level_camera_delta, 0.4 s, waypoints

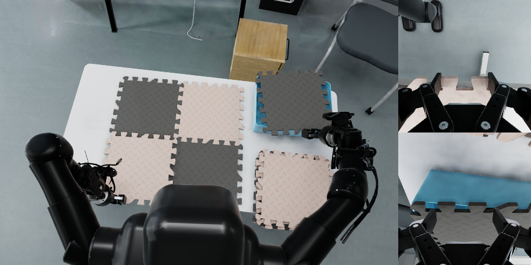R 484 1099 435, -3 86 50, -100 0 -6, 85. L -325 1193 164, 0 100 -4, -100 0 7, 72. Camera 1219, 2 93 36, 100 -2 0

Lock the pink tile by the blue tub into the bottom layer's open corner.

R500500500500500500501 L500503500500500500494
